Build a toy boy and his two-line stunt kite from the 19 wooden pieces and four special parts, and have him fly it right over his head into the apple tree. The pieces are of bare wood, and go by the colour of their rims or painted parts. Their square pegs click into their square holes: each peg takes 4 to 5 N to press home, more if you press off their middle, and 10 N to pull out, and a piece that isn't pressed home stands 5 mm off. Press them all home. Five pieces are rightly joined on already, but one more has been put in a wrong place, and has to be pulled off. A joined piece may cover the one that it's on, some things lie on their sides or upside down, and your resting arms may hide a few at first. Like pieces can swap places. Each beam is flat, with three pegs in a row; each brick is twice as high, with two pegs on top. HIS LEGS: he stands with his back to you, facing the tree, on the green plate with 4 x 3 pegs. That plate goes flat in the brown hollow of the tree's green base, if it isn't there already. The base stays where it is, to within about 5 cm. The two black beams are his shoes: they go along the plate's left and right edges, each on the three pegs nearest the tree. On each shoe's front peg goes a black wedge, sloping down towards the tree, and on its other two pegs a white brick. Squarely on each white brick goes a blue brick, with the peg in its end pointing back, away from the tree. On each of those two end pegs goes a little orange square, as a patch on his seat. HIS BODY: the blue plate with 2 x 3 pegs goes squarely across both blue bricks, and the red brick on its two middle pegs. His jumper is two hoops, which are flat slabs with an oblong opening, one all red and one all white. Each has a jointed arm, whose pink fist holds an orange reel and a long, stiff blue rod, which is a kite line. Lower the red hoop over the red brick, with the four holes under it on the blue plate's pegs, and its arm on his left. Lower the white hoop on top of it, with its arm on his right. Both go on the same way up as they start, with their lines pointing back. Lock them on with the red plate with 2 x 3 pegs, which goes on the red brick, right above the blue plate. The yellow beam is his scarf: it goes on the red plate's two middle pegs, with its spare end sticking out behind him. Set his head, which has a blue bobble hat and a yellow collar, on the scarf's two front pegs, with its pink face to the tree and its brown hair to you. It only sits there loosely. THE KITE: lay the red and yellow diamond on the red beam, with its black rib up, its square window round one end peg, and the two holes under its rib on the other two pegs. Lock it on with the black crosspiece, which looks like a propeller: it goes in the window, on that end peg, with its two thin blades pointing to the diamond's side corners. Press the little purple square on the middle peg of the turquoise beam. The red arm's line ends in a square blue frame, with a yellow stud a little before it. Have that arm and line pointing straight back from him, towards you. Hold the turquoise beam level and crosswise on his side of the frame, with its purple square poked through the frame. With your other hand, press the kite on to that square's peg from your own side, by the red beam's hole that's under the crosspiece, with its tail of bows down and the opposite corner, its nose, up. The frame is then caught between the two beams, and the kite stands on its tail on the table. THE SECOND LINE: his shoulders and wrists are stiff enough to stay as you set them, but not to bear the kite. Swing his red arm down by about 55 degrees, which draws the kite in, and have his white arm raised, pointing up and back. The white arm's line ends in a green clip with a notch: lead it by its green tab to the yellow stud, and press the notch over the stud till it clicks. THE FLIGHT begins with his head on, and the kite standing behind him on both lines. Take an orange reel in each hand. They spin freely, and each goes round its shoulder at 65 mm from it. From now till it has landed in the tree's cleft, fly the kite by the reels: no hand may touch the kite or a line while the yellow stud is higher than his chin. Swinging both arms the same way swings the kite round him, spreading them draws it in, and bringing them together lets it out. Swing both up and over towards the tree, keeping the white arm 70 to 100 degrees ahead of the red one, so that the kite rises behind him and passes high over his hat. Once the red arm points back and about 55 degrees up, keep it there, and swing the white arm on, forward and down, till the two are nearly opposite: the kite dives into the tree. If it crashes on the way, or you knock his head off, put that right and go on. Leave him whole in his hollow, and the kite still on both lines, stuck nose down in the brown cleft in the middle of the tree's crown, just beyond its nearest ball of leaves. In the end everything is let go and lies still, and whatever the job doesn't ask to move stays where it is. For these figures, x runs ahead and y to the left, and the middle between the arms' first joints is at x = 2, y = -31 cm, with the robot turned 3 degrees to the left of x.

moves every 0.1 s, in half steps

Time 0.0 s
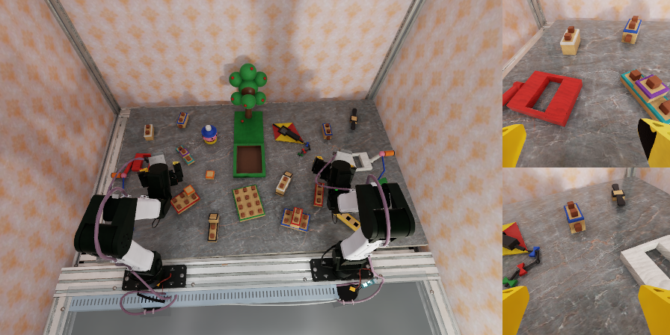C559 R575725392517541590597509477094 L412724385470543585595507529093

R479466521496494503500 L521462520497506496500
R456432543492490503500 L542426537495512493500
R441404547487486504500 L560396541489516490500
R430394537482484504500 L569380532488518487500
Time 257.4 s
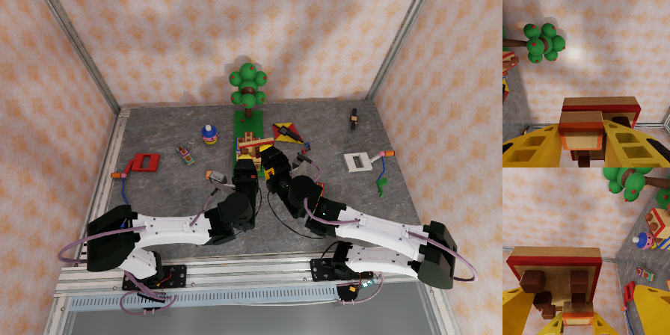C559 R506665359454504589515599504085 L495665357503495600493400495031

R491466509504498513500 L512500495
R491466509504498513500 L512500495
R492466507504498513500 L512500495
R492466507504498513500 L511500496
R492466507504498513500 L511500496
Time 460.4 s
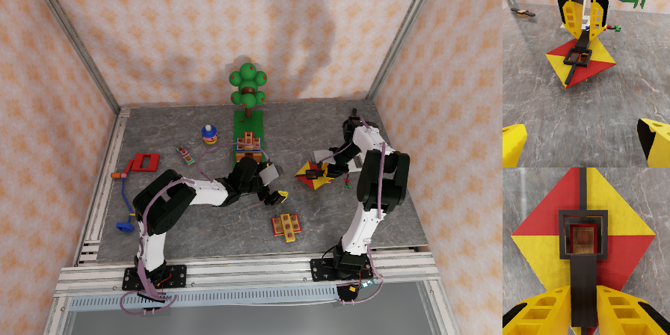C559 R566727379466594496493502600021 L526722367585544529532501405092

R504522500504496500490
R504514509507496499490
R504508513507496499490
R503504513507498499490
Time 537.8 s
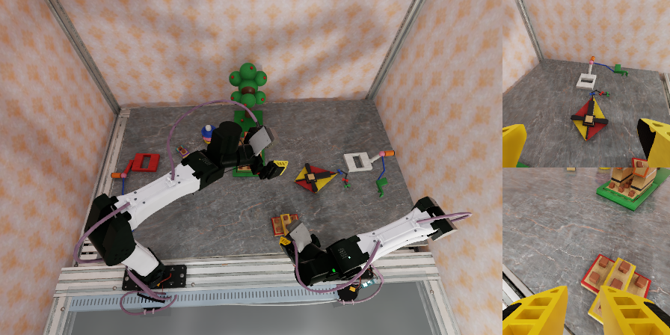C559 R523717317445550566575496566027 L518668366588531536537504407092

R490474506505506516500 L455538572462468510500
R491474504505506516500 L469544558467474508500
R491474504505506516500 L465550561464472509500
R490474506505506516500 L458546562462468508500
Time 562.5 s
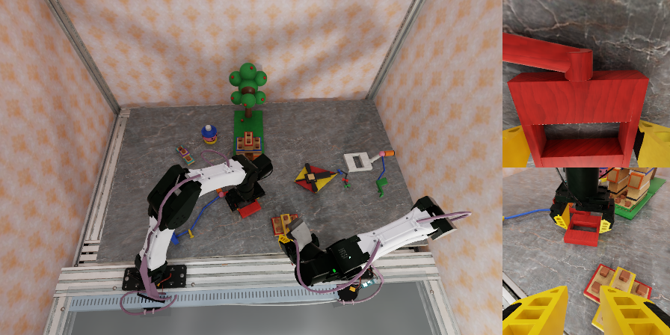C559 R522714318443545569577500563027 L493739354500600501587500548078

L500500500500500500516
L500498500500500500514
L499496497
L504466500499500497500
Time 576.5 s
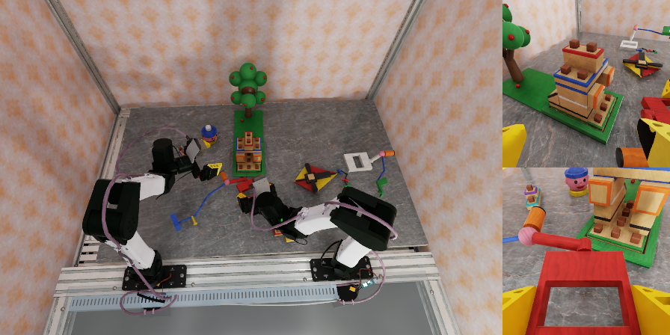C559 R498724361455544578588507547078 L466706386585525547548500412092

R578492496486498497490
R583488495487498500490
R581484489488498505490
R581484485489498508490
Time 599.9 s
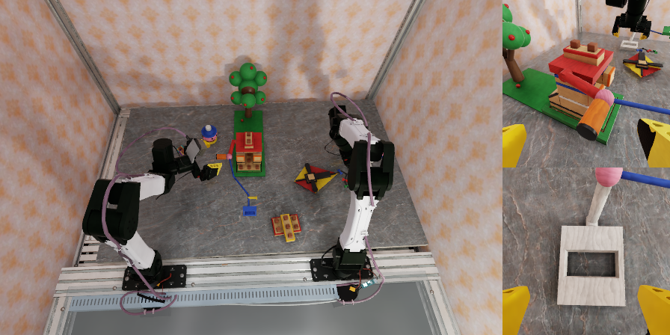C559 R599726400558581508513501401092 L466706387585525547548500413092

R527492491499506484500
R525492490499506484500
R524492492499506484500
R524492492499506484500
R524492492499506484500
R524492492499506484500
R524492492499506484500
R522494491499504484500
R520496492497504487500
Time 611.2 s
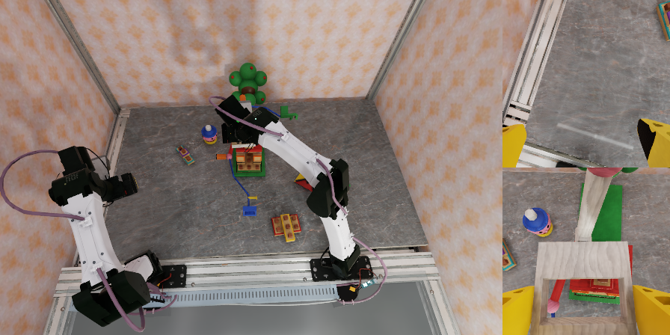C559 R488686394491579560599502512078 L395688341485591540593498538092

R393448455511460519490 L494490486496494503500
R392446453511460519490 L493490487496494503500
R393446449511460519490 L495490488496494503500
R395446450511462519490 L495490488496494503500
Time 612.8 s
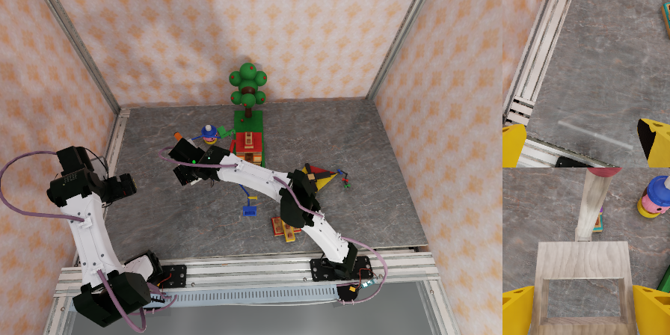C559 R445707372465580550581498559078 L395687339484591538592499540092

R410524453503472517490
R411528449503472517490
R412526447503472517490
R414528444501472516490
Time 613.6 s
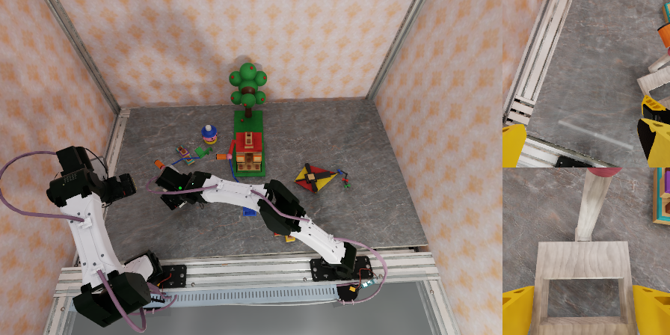C559 R430727360459580543568496573078 L394687339483591538591500541092

R436508453500478518490
R443502458500480518490
R444494463500482518490
R453484470500484518490
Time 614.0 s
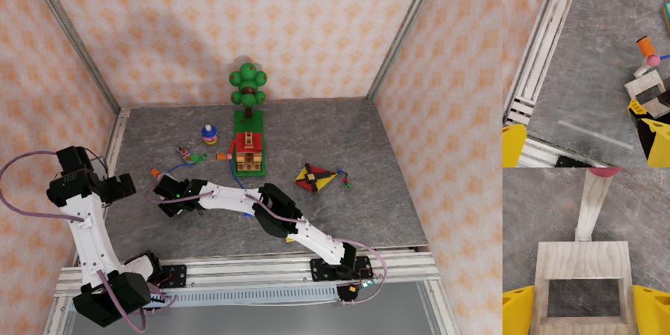C559 R427732356457580541564495577078 L394687339483591538591500541092

R455484473498486517490
R459486475498488517490
R459490475498488517490
R460492473498488517490
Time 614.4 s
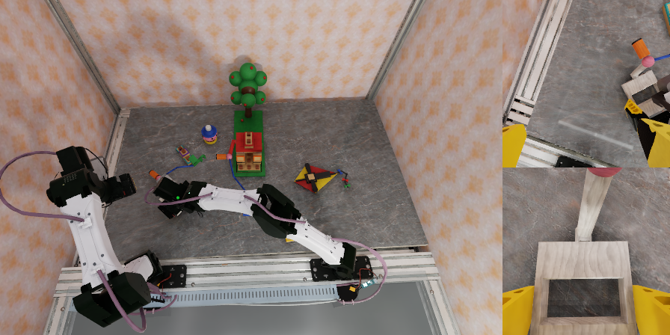C559 R427733356456580541563495577078 L394687339483591538591500541092

R461492471498488517490
R461492471498488517490
R461484474498488517490
R461480476498488517490
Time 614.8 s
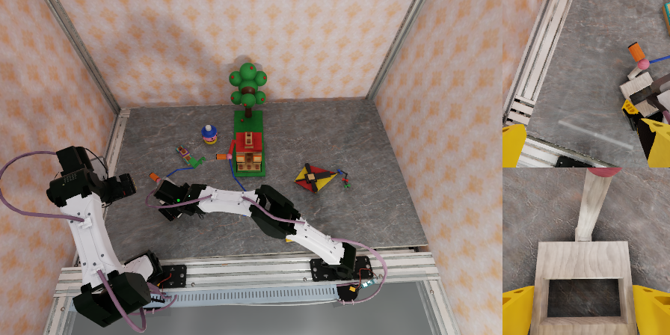C559 R426736355456580541563495578078 L394687339483591538591500541092

R462476479498488517490
R462474479498490517490
R464474478496490516490
R464474478496490516490
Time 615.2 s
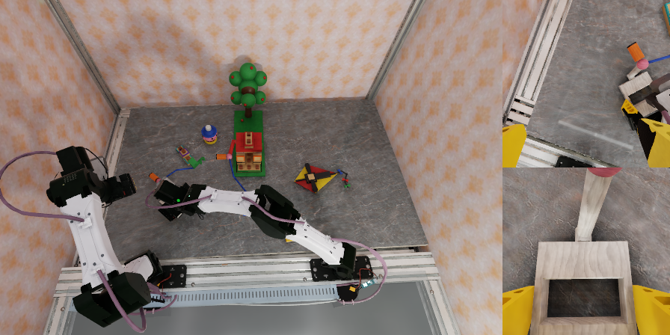C559 R426737355456580541562495578078 L394687339483591538591500541092

R464472478496490516490
R464472478496490516490
R464472478496490516490
R464472478496490516490
R464472478496490516490
R467472481499492515490
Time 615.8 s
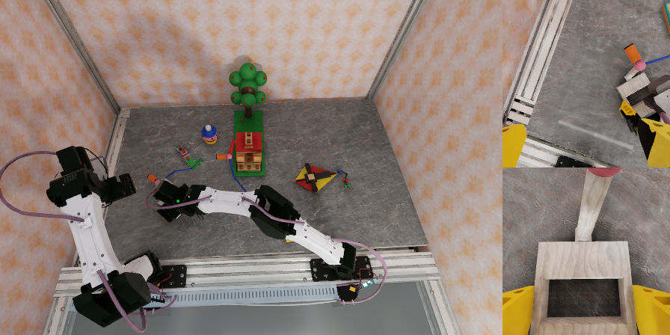C559 R424736354453579538561498579078 L394687339483591538591500541092

R473474487500494513490
R482476496502496510490
R488480501501498507490
R493482505
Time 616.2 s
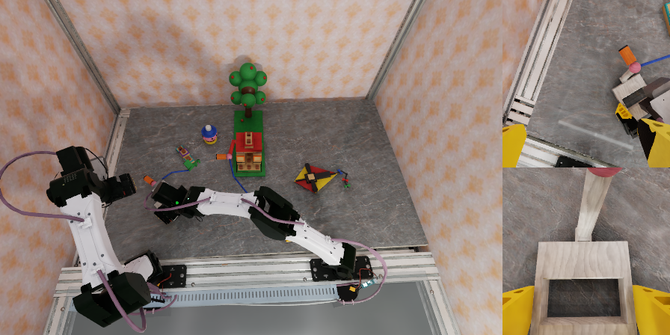C559 R422735352450578537559500581078 L394687339483591538591500541092

R494482504
R493482505
R495482506
R495482506
R495482506
R495482506
R495482506
R495482506
R495482506
R495482506
R495482506
R496484504
R496484504
R496484504
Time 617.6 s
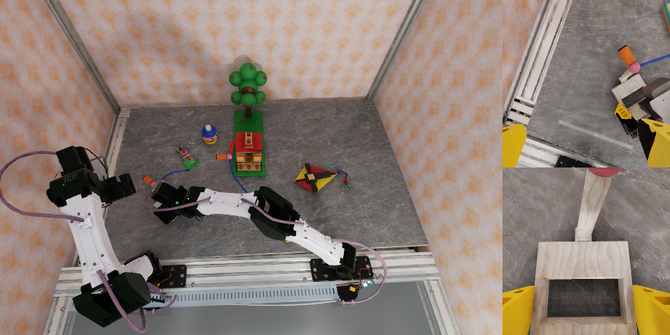C559 R422735352449578537559500581078 L394687339483591538591500541092

R497484505
R497484505
R497484505
R497486505
R497486505
R497484505
R497484505
R497486505
R497486505
R497486505
R497486505
R497490505
R496496504
R496502504
R497508505
R497514505
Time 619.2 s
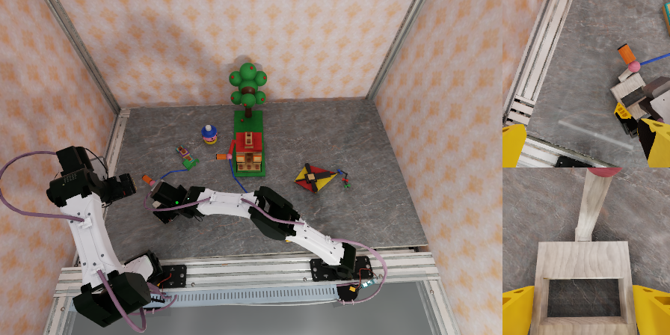C559 R421735352448577537559501581078 L394687339483591538591500541092

R498520504
R500528504497500496490
R502534505
R503532504
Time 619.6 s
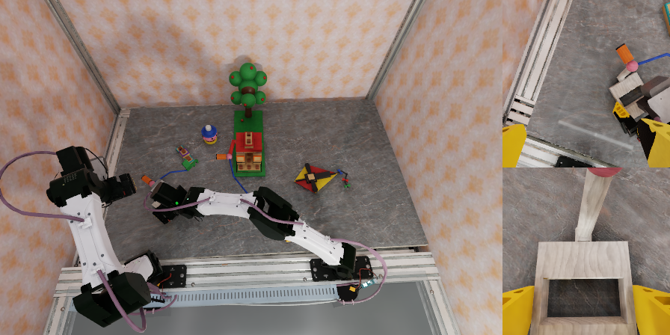C559 R420736352448577537558501581078 L394687339483591538591500541092

R502524501
R502514501
R501510503
R501510503
R501510503
R503510504
R503510504
R501510503
R501510503
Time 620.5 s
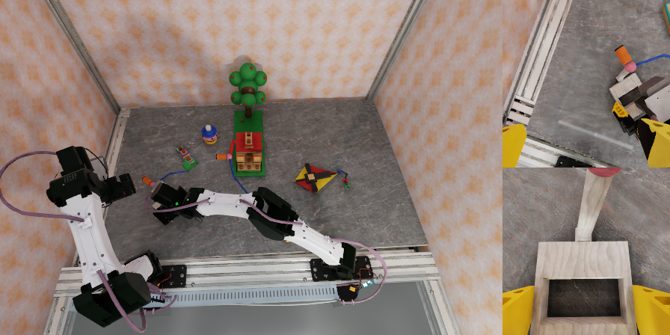C559 R420737352448577537558501581078 L394687339483591538591500541092

R501510503
R504512502
R502512501
R502510501
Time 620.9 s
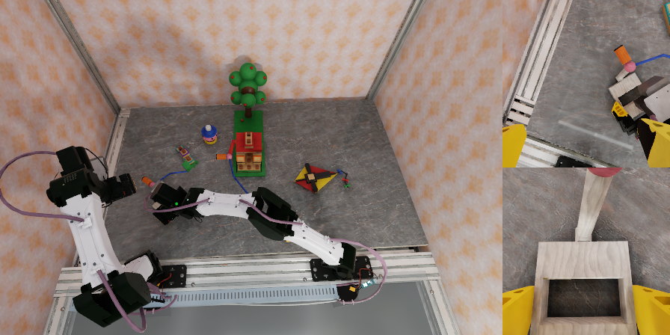C559 R420737352448577536558501581078 L394687339483591538591500541092

R502508501
R504506500
R504506500
R502502501501500498516
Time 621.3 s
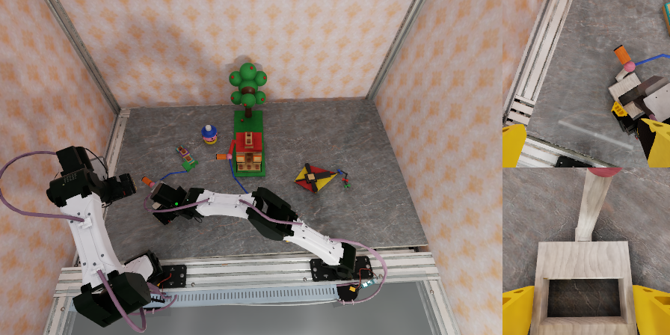C559 R420738352448577536558501581078 L394687339483591538591500541092

R502496501500500500516
R502496501500500500514
hold
R506470496499500502500
R513440493500500504500
R515422492
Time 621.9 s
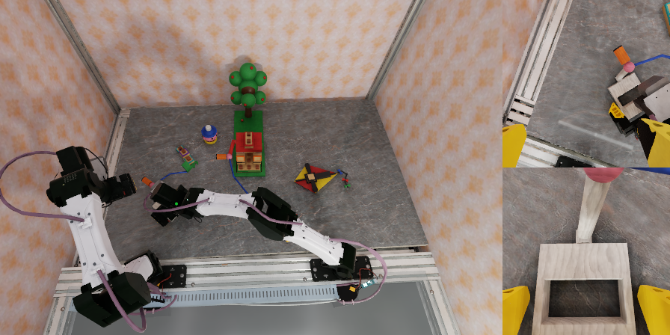C559 R420737352447577537558501581092 L394687339483591538591500541092

R525398490501500507500
R536382491499502506500
R548378502498502508500
R554384509496502507500
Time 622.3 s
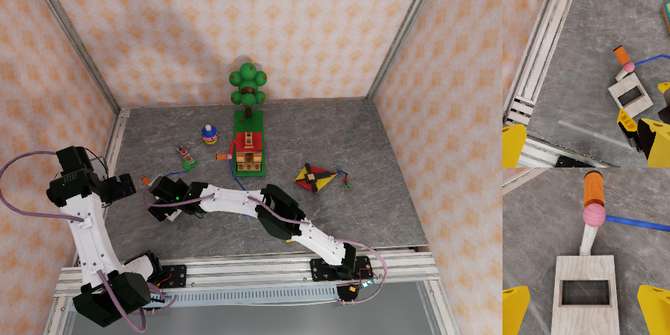C559 R421722352442573537558504582092 L394687339483591538591500541092

R558406513496502504500
R564416523496502504500
R569420523494502504500
R569420519493500505500
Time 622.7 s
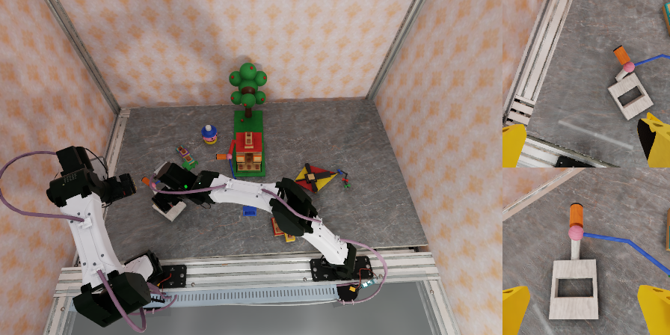C559 R427710356439570537559508581092 L394687339483591538591500541092

R568410516496500509500
R571408511496498509500
R570410508497498510500
R571412506497498510500
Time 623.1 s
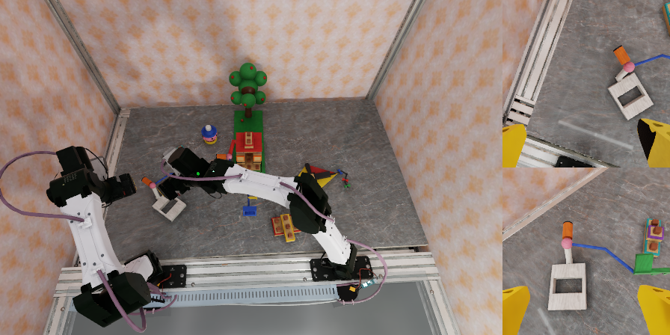C559 R435697360435566538559512580092 L394687339483591538591500541092

R576418504497498510500
R574422503497498510500
R578422501497498510500 L506516505494492499500
R579420499499498511500 L514534512487484498500
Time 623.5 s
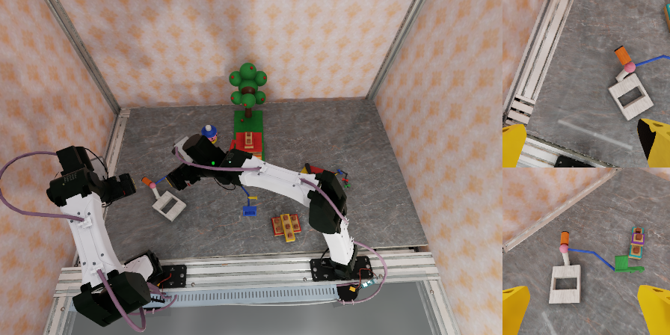C559 R443686362431562538558516580092 L395687339483591537591500542092

R578426496499496511500 L518544513483480498500
R582434505500496513500 L522558513482472500500
R584442515499496515500 L522568509479464505500
R571456515499496515500 L517560506483466507500
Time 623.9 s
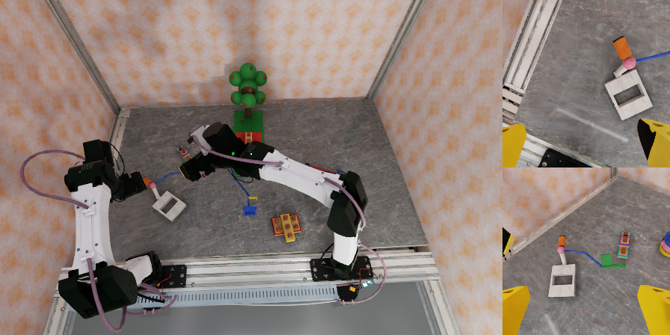C559 R454678365428558538557520580092 L400695342481595526587504549092

R562464529503494521500 L512554508487464512500
R558474536507492526500 L510550507492464516500
R557478542509492527500 L515550505493466519500
R563470545513492529500 L518552504496468522500
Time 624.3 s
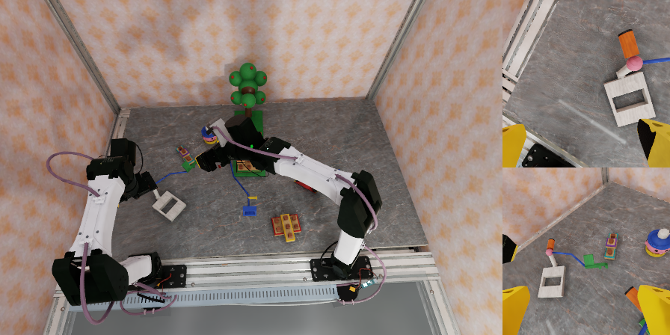C559 R463679373425554538556524579092 L404700343475595518580510559092

R564460538517488533500 L516548504500466527500
R563456531519488534500 L514546503502468528500
R568454525522488533500 L513544504507470530500
R571454520525486530500 L513542502510472534500
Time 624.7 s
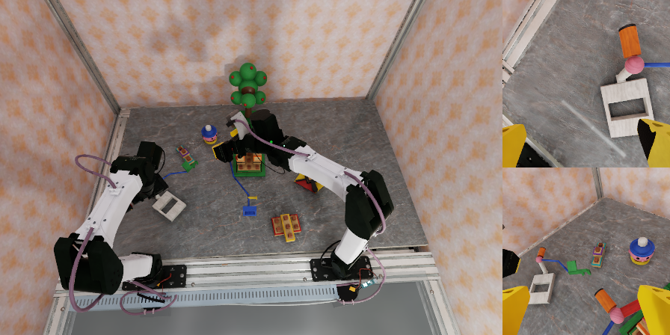C559 R475680383418542539553527581092 L409707345462591514571520568092

R572456513526486529500 L513540502513474533500
R578458505529486528500 L511538501514476534500
R580460497531486527500 L511536501519480534500
R578462492530484524500 L510534498520482532500
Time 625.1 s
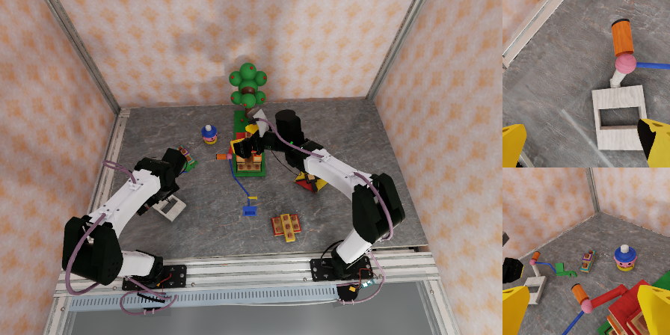C559 R488680388414530541549525584092 L414713347450585516562523575092

R580462484534484521500 L511532496524486532500
R580466478538484519500 L510528498527488531500
R580472470536486518500 L511524496527490531500
R573488474533486514500 L511522496530492530500
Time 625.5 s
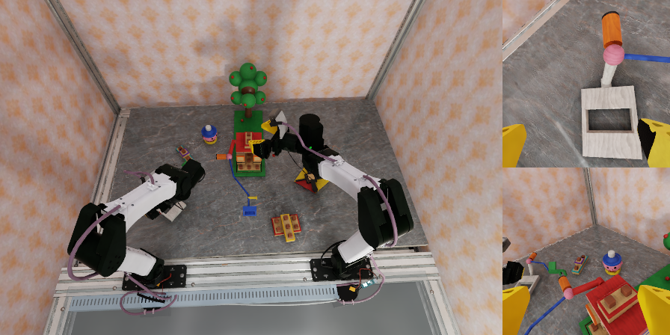C559 R500680389411519542545519587092 L419717347441578522558521579092

R567504478532486512500 L509520496532496529500
R557512479528486507500 L505516494530498529500
R546530487522486504500 L504512493530500524500
R538550496516488504500 L504510496530500524500
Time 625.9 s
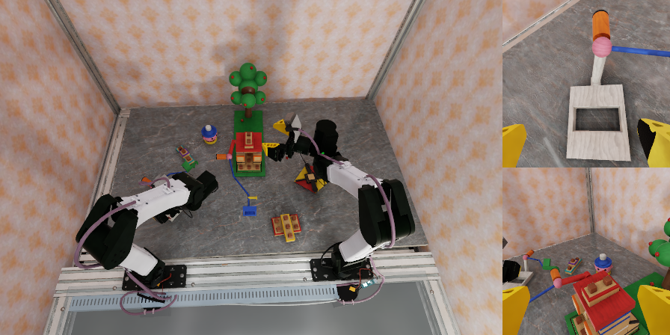C559 R511681390409510541542510590092 L423720348435569532555515582092

R535576502510490503500 L506508492531502522500
R526568497504492500500 L499506493523502521500
R530560493508492502500 L496506491524504519500
R535554488513492502500 L495506493524506519500
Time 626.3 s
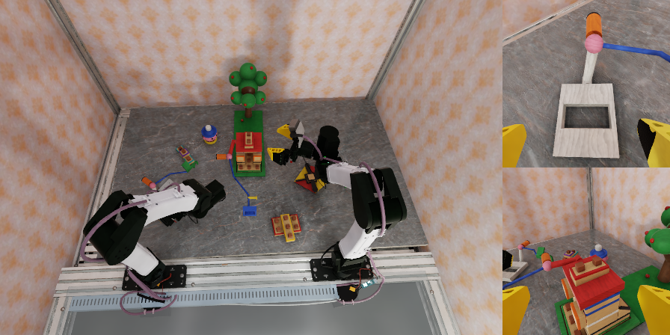C559 R516692392408508539540507592092 L427722348432561541555505583092

R541566489511492501500 L498508490523508521500
R531556487504494500500 L495506493518508518500
R526542479506494501500 L487506496512506517500
R521532475507492499500 L479508496508504515500
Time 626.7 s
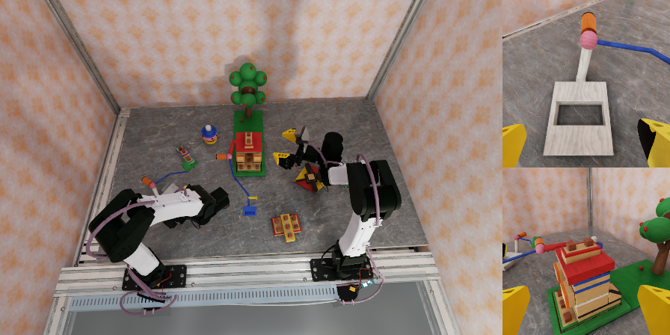C559 R521700393408506538539503592092 L428724348432556548557499582092

R523538476504494500500 L479510496505504516500
R522542478 L479510494503504517500
R519540476 L479508494501506516500
R516534477498496499500 L479506492501506516500
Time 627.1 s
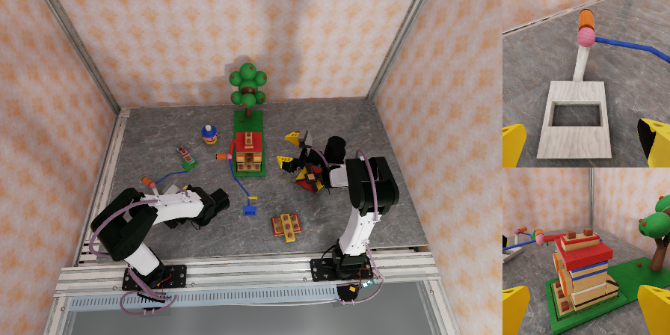C559 R524704392407505538538501593092 L428726349432555549557496582092

R515528479 L478506491501506516500
R514530480498496499500 L479504492498506517500
R514532480 L478506491498506517500
R512534479 L477504493497506519500
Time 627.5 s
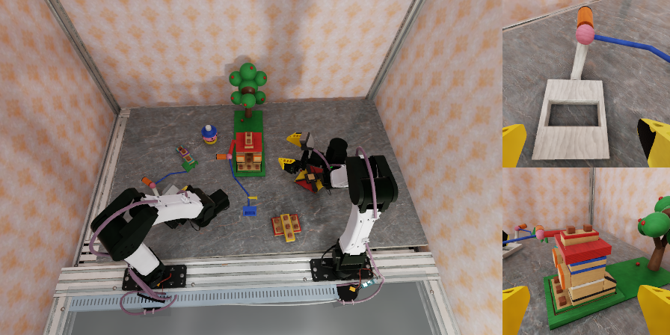C559 R526706392407504537537498593092 L429727349433554551557494582092

R509528478493498501500 L476504490495504520500
R506522479493498501500 L476500490495504520500
R505520480493498501500 L477500488495504520500
R504520482491498500500 L477498488496504518500
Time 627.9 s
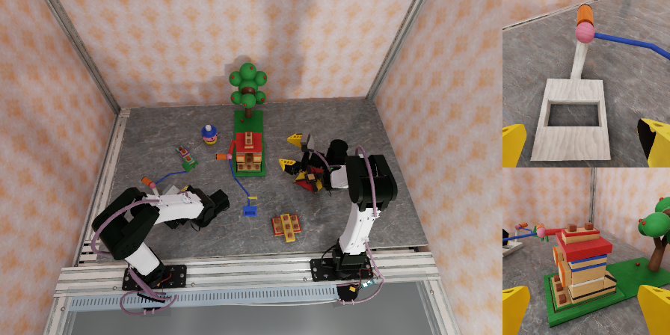C559 R526706392407503537536496593092 L428727349433554551557494582092

R506522483491498500500 L477498488496504518500
R506522483489498499500 L477498488496504518500
R506520483489500499500 L477498488496504518500
R506520483489500499500 L477498488496504518500
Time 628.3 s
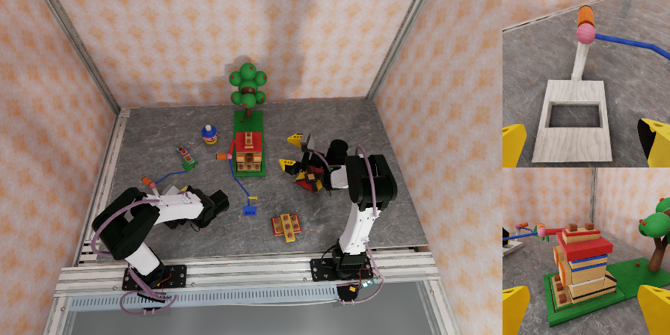C559 R526706392407503536536496593092 L428727349432553551558495582092

R506520483488500501500 L480498490495504515500
R506522483488500501500 L486496493496504513500
R506520483488500501500 L491496496496502509500
R506522483488500501500 L491498496496502507500
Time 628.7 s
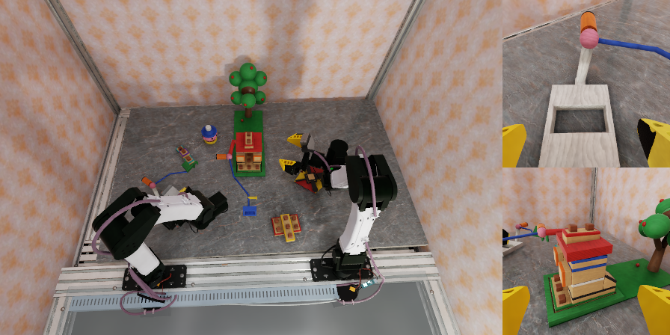C559 R526706392407503536536495593092 L426727349431550552559497581092

R506522483488500501500 L492498494495502506500
R506522483487500500500 L492500494495502506500
R506522483487500500500 L494498495496500504500
R505524485487500500500 L494498495
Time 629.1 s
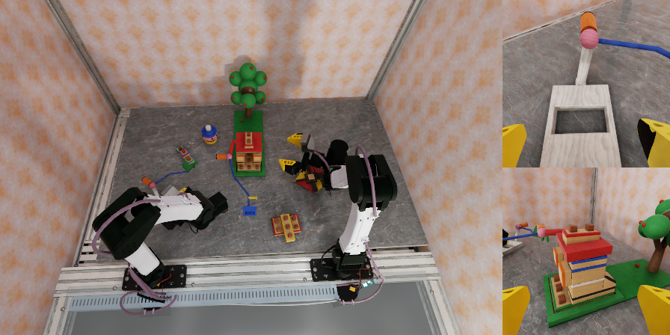C559 R526706392407503536536495593092 L426727349431550552559498581092

R506524483487500500500 L494498495
R506524483487500500500 L494498495
R506524483487500500500 L494498495
R506524483487500500500 L494498495
R506524483487500500500 L494498495
R504518487488500501500 L496500496
R502510492491498500500
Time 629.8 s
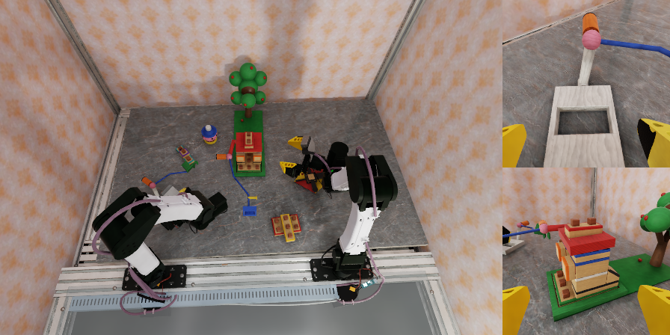C559 R527708390407504536536498593092 L426727348430550551559500581092

R500506496493498501500
R499506497
R499504497
R501504498
R501504498
R501504498
R501504498
R499504497
R500504500
